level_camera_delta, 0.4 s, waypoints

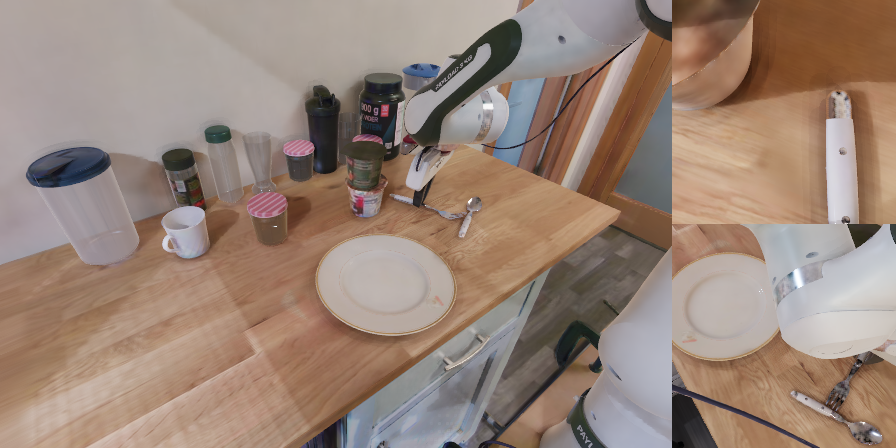R 200 493 752, -12 99 8, 56 0 83, 14. Camera 511, -1 60 80, 100 1 0

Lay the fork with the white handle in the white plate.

R500469496500500500486
